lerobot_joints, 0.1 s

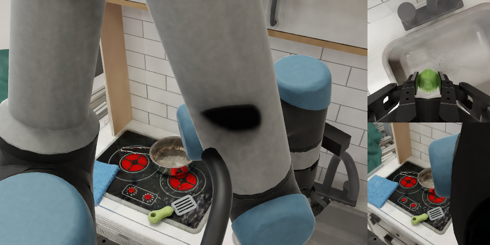R joints -234 -75 147 -171 -85 -28, 341 -200 38, 16 -6 -99, -42 -91 -1, 31. Camera -151 -222 581, 73 32 -61, 40 -92 0
{"j1.pos": -233.8, "j2.pos": -74.8, "j3.pos": 147.5, "j4.pos": -170.8, "j5.pos": -84.6, "j6.pos": -28.4, "grip.pos": 37}

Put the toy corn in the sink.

{"j1.pos": -234.0, "j2.pos": -71.3, "j3.pos": 147.5, "j4.pos": -174.3, "j5.pos": -84.4, "j6.pos": -28.5, "grip.pos": 0}
